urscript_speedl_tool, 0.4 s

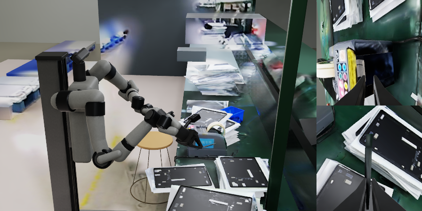R 180 707 1419, 75 65 16, 45 -32 -83, 8. L 93 738 1649, 72 57 -40, -60 80 7, 11. Base. Camera 861, 0 34 94, 100 0 0

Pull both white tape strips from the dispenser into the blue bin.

speedl(in_tool([0.035, 0.101, -0.034, -0.18, 0.05, -0.13]), a=5) # right
rq_move(255) # right
speedl(in_tool([-0.003, -0.001, 0.024, 0.07, -0.21, -0.14]), a=5) # left
rq_move(220) # left
set_base([0.000, 0.000, 0.000])
